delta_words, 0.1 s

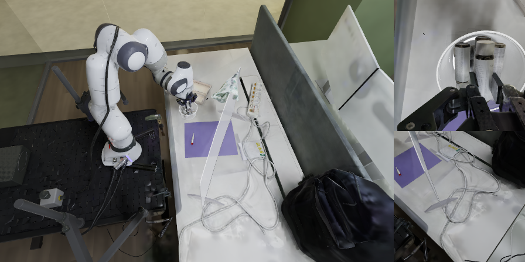R -60 1090 867, 2 100 1, 92 -2 38, 22. Camera 1185, 0 85 53, 100 0 0

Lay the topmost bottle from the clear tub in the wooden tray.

R right 2 up 17 away 25 ccw 3 tipleft 1 close 22
